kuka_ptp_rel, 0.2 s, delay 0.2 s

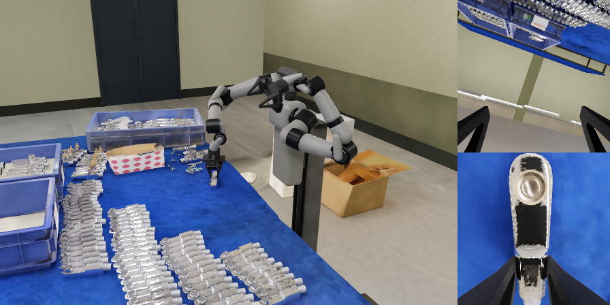R joints -74 15 -77 -92 79 77 5, 375 23 29, 0 0 -100, 92 -38 0, 28. L joints 31 78 126 -132 22 -45 -85, 277 255 431, 93 2 -36, -14 93 -32, 89. Camera 908 1703 787, -32 -88 -34, -94 34 0

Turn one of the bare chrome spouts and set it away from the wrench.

R: PTP_REL {A1 -0.08, A2 -0.01, A3 0.04, A4 -0.01, A5 0.00, A6 0.01, A7 0.02}
R: GRIP(42.1)
